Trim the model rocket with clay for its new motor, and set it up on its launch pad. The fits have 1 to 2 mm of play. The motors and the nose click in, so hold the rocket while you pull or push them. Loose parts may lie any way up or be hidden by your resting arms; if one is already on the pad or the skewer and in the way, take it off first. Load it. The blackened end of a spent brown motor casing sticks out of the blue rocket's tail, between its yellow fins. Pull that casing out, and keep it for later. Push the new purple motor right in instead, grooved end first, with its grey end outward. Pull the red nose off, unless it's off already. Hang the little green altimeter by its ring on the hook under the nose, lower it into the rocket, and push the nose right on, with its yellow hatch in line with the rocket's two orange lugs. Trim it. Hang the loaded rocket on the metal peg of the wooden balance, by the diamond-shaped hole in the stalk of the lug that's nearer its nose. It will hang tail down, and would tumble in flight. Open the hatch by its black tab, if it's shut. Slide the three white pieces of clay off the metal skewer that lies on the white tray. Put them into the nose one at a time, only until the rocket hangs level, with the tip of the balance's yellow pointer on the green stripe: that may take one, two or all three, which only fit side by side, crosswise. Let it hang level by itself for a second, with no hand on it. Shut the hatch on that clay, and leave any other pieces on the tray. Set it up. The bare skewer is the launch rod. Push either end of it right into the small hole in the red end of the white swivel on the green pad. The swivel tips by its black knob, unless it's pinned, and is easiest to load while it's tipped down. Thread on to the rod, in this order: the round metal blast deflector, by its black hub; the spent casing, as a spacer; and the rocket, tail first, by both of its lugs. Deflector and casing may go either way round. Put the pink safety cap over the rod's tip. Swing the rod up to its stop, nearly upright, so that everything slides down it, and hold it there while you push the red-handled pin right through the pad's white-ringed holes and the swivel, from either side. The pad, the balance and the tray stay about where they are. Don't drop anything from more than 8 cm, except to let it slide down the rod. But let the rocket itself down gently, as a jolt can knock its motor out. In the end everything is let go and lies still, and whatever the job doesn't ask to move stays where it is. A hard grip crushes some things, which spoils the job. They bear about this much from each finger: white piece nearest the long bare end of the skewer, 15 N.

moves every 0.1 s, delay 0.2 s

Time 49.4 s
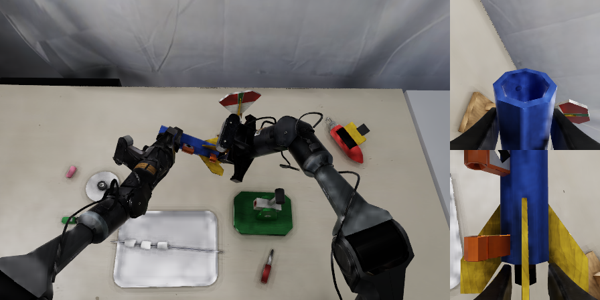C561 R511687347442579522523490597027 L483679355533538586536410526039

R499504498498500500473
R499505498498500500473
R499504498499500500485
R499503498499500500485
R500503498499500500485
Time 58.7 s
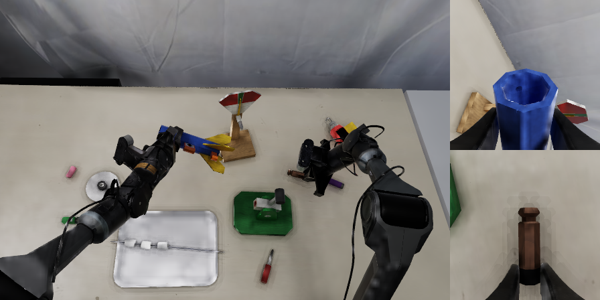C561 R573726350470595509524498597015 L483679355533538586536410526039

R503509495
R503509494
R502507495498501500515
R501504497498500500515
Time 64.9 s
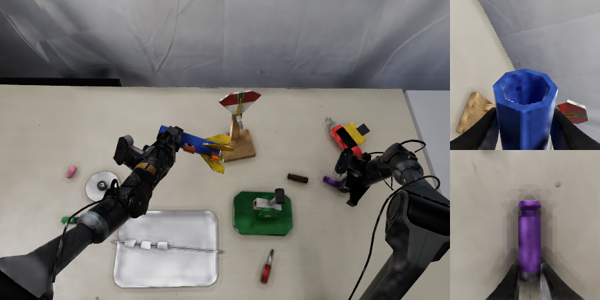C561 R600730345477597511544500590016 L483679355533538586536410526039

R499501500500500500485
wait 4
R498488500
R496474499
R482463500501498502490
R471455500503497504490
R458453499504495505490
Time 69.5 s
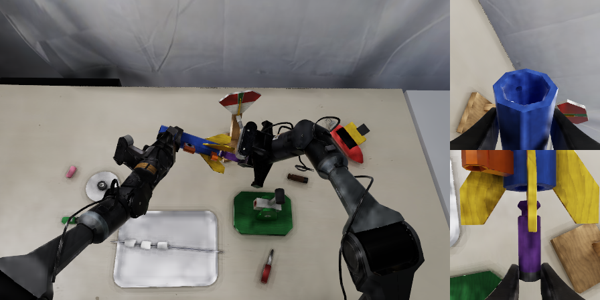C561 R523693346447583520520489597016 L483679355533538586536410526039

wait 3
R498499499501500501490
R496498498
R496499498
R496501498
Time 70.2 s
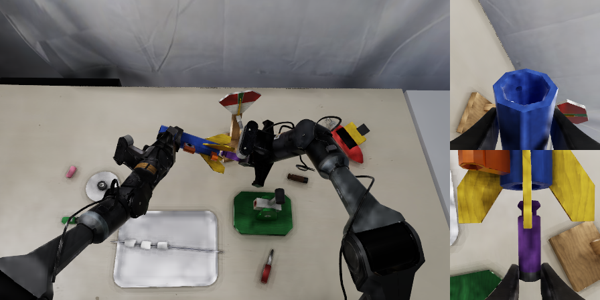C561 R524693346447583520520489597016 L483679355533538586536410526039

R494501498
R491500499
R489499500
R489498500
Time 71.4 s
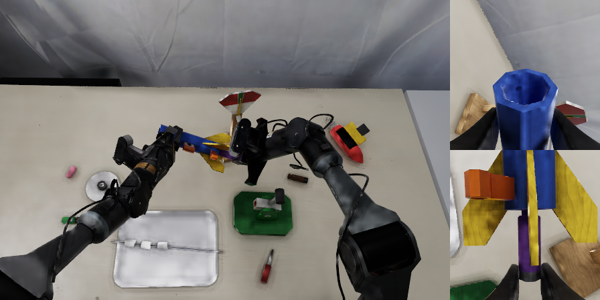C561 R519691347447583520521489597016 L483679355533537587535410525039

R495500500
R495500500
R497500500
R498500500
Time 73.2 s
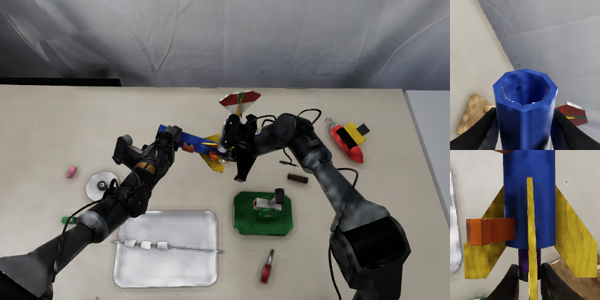C561 R513689348446582519520490598016 L483679355532538587536410526039

R493494500 L507504495
R496495500 L506503496499502500490
R498495500 L503501498
R499496500 L502500499500501499490
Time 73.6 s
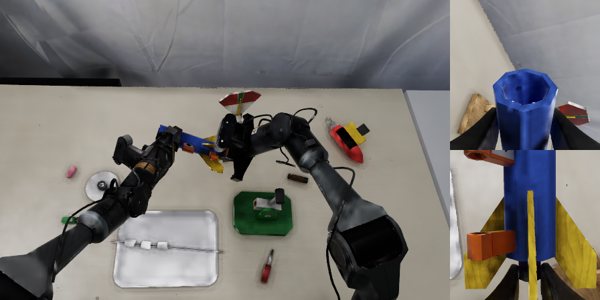C561 R511689348446582519519490598016 L483679355532538587536410526039

R500497500 L501499499
R501498501
R502499501500500500490 L501499499
R502499500
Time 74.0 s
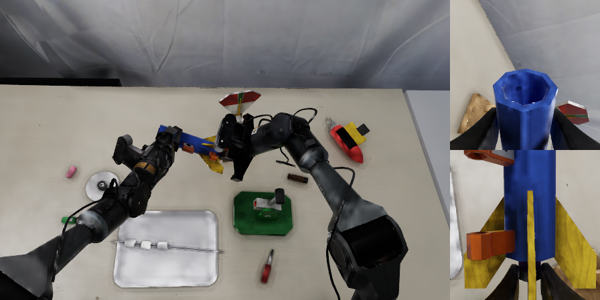C561 R511689348446582519519490598016 L483679355533538586536410526039

R502498501
R502498501
R502498501
R501498501
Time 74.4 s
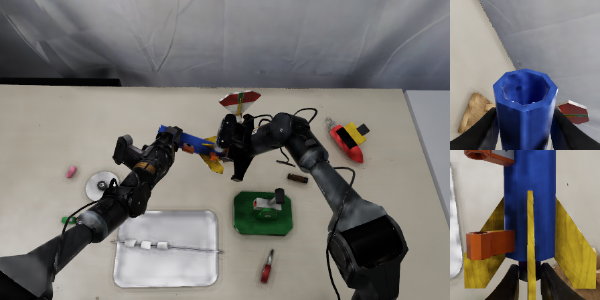C561 R511689348446582519519490598016 L483679355533538586536410526039

R501498501
hold
hold
R500499501501500500514
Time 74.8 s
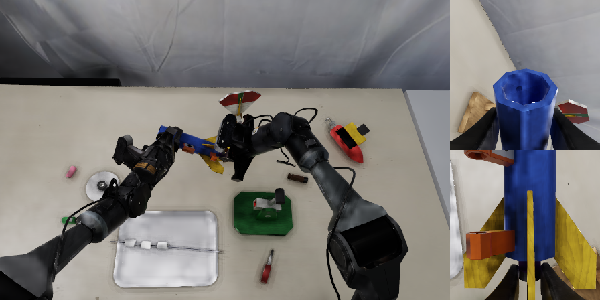C561 R511689348446582518519491598016 L483679355533538586536410526039

R500499501501500500508
hold
L499497501
L499498501
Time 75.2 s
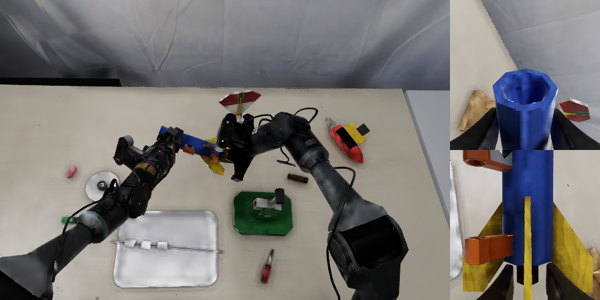C561 R511689348446582518519491598024 L484680355534539586536411526039

L499498501
R507503499 L499498501
R514505498 L499498501
R521506496 L499498501
R525509494 L498498502
R520510494 L498498502
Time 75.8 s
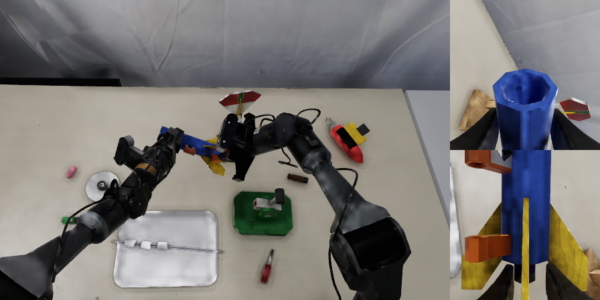C561 R513688348445581521519488597024 L484680354534539586537411526039

R517507494 L498498502
R516505493497500499500 L498498502
R516504493497500499500 L499498501
R515504492496500499500 L499498501
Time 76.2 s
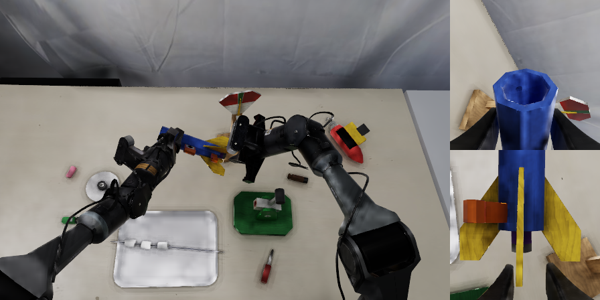C561 R519688347445581522519487597024 L484680354534539586537411526039

R513505490496499499500 L499498501
R512506490496499499500 L499498501
R512506489495499499500
R511507489495499499500
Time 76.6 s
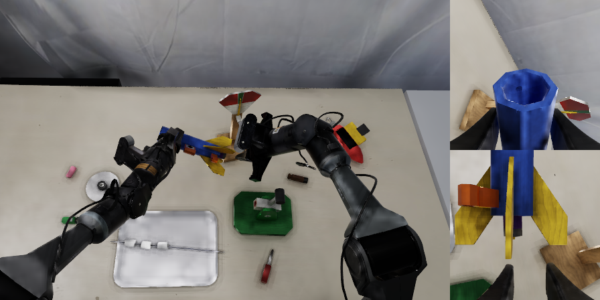C561 R522686348446581524520485597024 L484680354534539586537411526039

R508507490495499499500
R505508490495499499500
R504509491495499499500
R504509491495499499500
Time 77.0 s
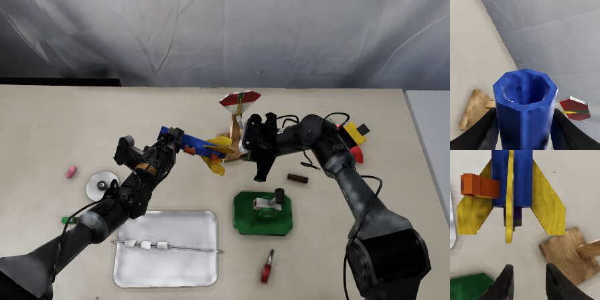C561 R524686347446581524520485597024 L484680354534539586537411526039

R504509491495499499500
R503507493496499499500
R502505496
R502503498
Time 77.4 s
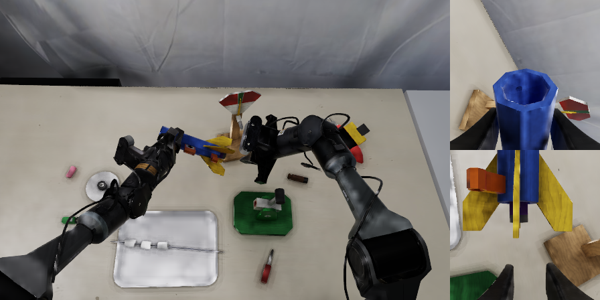C561 R524687346446581521520488597024 L484680354534539586537411526039

R501503499
R501502500
hold
hold
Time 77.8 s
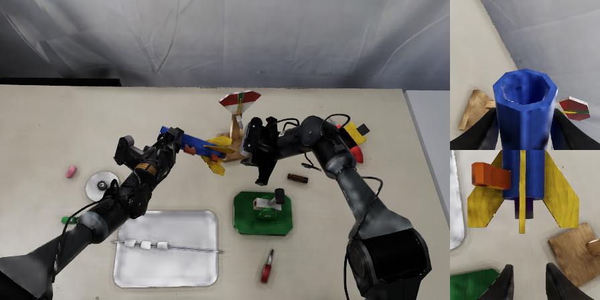C561 R525688345446582520519489597024 L484680354534539586537411526039

R506502505496507502534 L502503501502499507490
R511504509492515503534 L502505502504499515490
R515505512489520505521 L503508503505500522490
R516505513488523505500 L504513503504500524490
R517505514489523505500 L504515503503501525490
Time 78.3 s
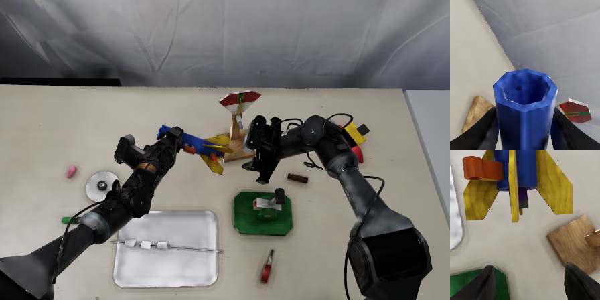C561 R528689347447582521531496595057 L484679355529538588546414522039

R516503515489523506500 L504516503503501525490
R517503515489523506500 L505515503504501525490
R517503515490523506500 L505515503504501525490
R516502516490524506500 L505515503504501526490
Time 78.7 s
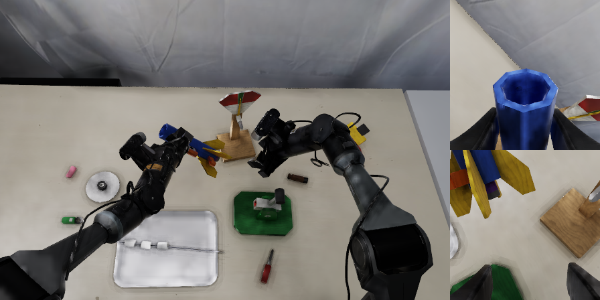C561 R534691350448583522553511584057 L484682356519540590567428518039

R516501516490524506500 L505515502503501526490
R517501516491524507500 L505514502503501525490
R518501516491524506500 L505514502503501525490
R519502517492524506500 L505514502504501525490
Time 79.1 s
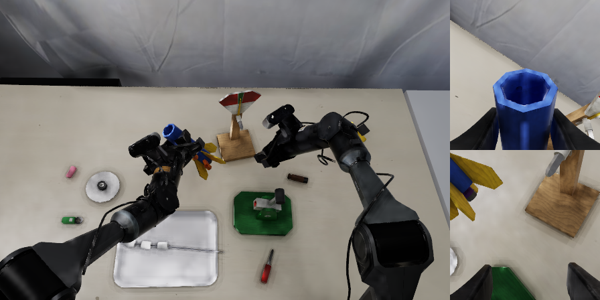C561 R539693353449583524572525565057 L485684358508539592584448515039

R519502517492524507500 L505514502504501526490
R520502517492524507500 L506515502504501526490
R520502517492524507500 L506514502504501525490
R519501517492524507500 L506515502503501524490
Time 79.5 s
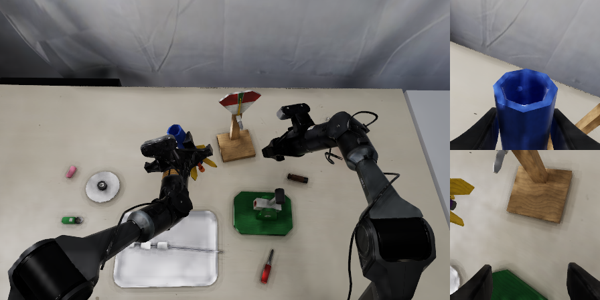C561 R546695356451583525583537541057 L486687359498535594595472512039

R519501517493525507500 L505516502503502523490
R519501517493525507500 L505523501501502517490
R520501517493524507500 L506529500500502511490
R520501516493524507500 L506527499500502506490
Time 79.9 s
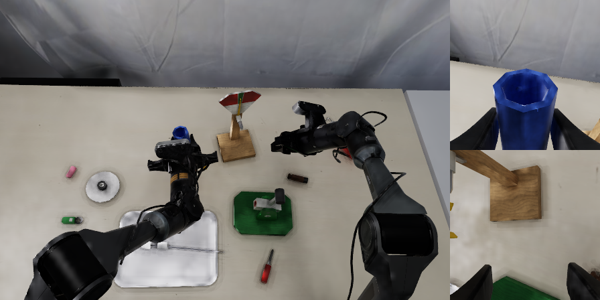C561 R552697359453583528588545513057 L486691359490530595599495512039

R521501515493524507500 L506523499500503503490
R521501515493525508500 L505516498500502502490
R521501515493525508500 L503512498499502502490
R522502514493525507500 L502510498499502503490
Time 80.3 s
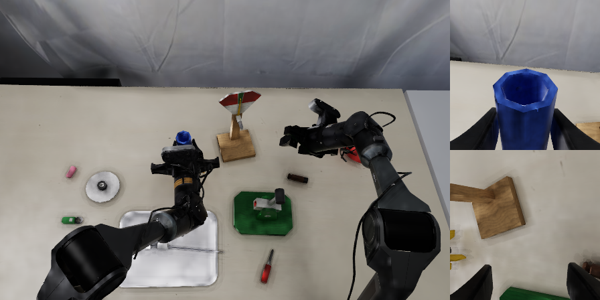C561 R558698361454584530584552485057 L487696360490529595599498511039

R521502514494525507500 L502509498499502503490
R522501514494524508500 L502510498498502503490
R523502513494524508500 L502510498498502502490
R523502513494524508500 L501509498
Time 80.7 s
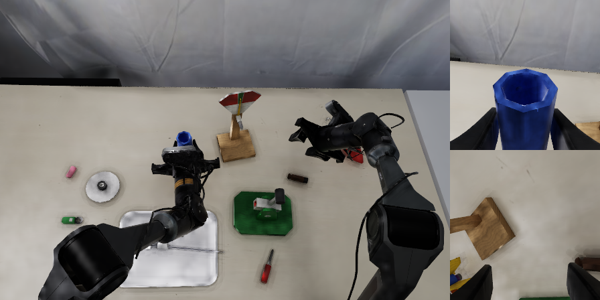C561 R565700363456584533573554458057 L487696360490529595599498511039

R522502513494525508500 L502506498
R522501513494525508500 L502504499
R523501512494525508500 L502502499
R523502511494525508500 L501501499
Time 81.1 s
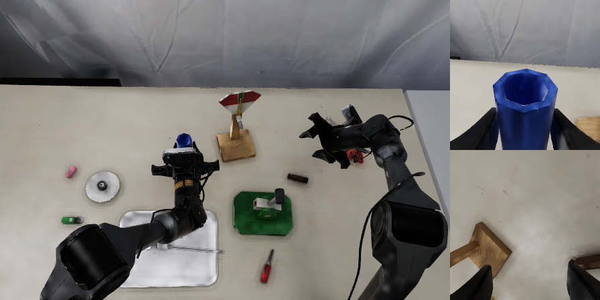C561 R572702365458584535554554436057 L487698360491530595600500510039

R524502511494524508500
R524502510495524508500
R524503510495524508500
R524503509495525508500
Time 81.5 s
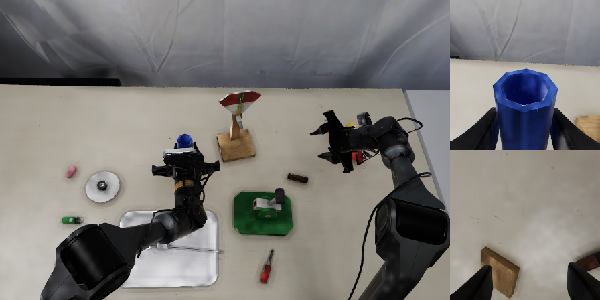C561 R579704366460584537531550419057 L487698359491530595600500510039

R524503509494525508500
R524503509494525509500
R524503508495524509500
R525503507495524508500
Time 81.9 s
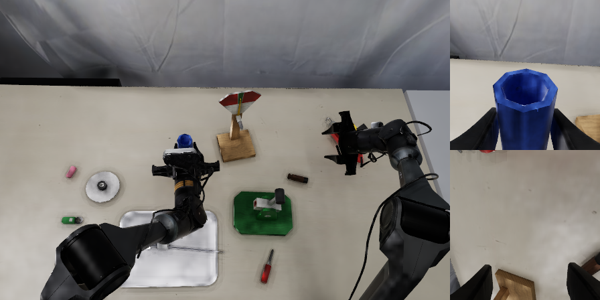C561 R586706367463584539503544410057 L487698359491530595600500509039

R525503507495524508500
R524502507495525508500
R525503507495525508500
R525503506495525508500
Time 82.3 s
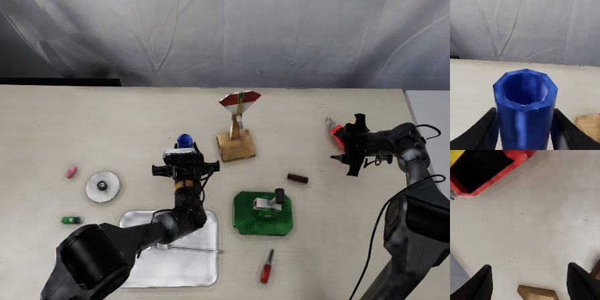C561 R593708367465584541476534409057 L487698359491530595600500509039

R526504505495524508500
R526504504496524508500
R526504504496524508500
R526504504496525508500
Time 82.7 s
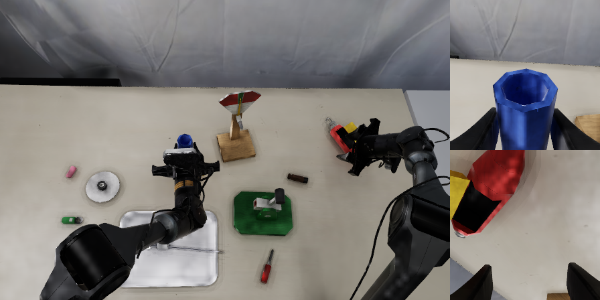C561 R600710366468584543450523416057 L487698359491530595600500509039

R526504503495525509500
R524504503496523508500
R522503503497520507500
R519502503498517506500
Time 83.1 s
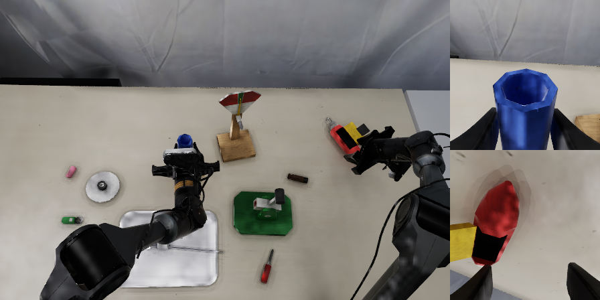C561 R607713366470585544428511431057 L487698359491530595600500509039

R513500505499511503500
R511500505500510502500
R511500505500509502500
R512500504500510502500
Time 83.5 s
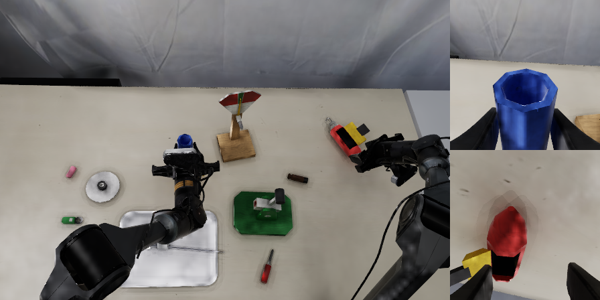C561 R611714365472585545419504442057 L487698359491530595600500509039

R513501503499511503500
R513501504499511503500
R511500504500508502500
R508499505501505500500
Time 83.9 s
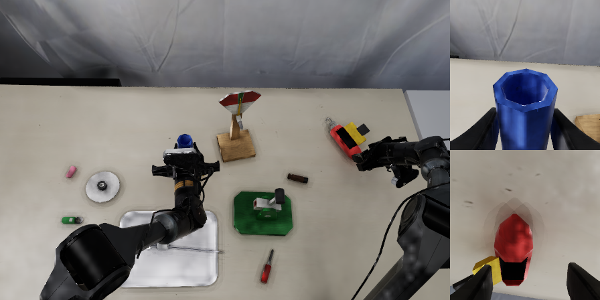C561 R614715364473585545413499450057 L487698359491530595600500509039

R506498505501503499500
R504498506
R504498506
R504498505
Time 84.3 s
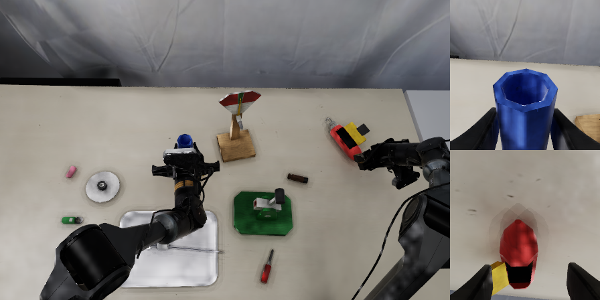C561 R615715364473585546412497453057 L487698359491530595600500509039

R503499504
R502499503
hold
hold
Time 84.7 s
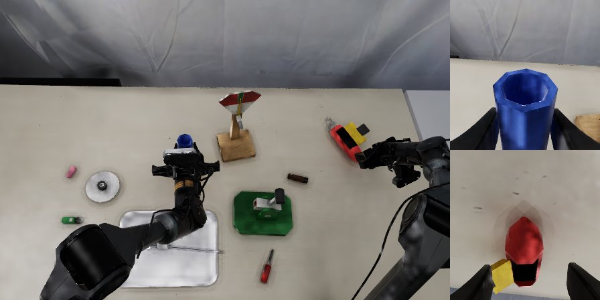C561 R616715365475585547411499454057 L487698359491530595600500509039

hold
hold
R497511506 L500500500500500500523
R495522512 L500500500500500500523
R493529516 L500500500500500500519
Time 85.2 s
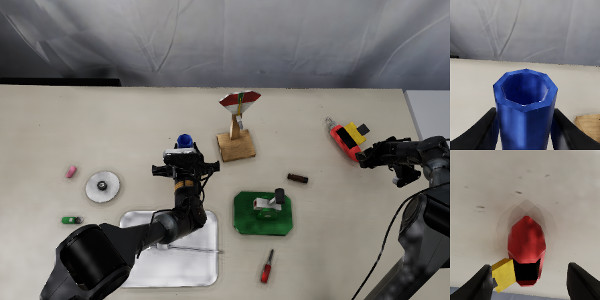C561 R616715366475585547411499454057 L487698359491530595600500509042

R490530518501499500500
R491524516 L500495486
R493518514 L501491472
R495512511 L500490468
